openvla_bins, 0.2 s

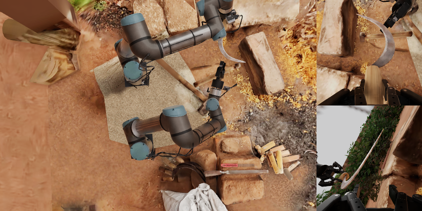R 420 -276 1831, 23 -97 -11, 39 -1 92, 62. L 389 -493 1690, 16 20 97, -92 38 8, 37. Camera 2050, 0 1 -100

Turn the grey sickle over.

126 121 111 150 116 118 183 140 126 117 133 132 143 0
